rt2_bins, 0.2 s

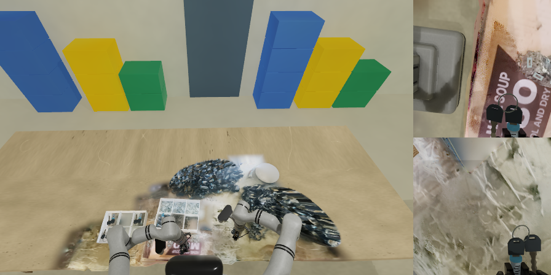R 299 -229 16, -5 -6 -100, 76 -64 0, 13. L 253 57 37, 1 -17 -99, 99 14 -1, 12. Camera -42 -28 1208, 68 -3 -73, -3 -100 1

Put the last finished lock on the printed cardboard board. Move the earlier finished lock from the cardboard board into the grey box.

0 128 129 144 128 129 135 255 131 133 147 129 129 139 255
